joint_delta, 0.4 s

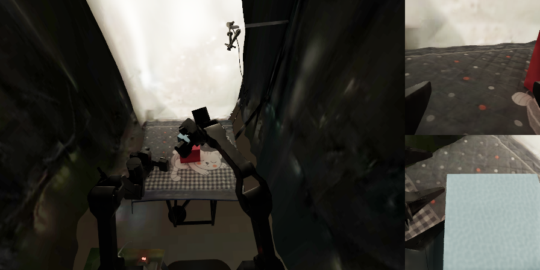R joints 23 124 114 -38 -15 -22, 511 16 171, 48 49 -73, 76 -65 7, 55. L joints -3 129 54 66 15 -1, 536 171 60, 93 -32 -15, -32 -95 5, 86. Camera -87 -28 886, 66 -3 -75, -4 -100 0

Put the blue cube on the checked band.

R532366396478522527490 L500500500500500500499
